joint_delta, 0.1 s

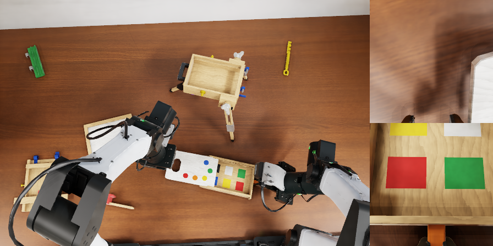R joints -17 81 23 -35 -40 -93, 179 -190 19, 17 63 -76, 96 -27 0, 9. L joints -28 102 57 -44 6 -14, 251 89 20, -4 -12 -99, -25 -96 12, 21. Camera 27 32 896, 37 -2 -93, -5 -100 0

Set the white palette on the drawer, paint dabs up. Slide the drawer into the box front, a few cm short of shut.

R510503501501499507491 L478508524485492473501
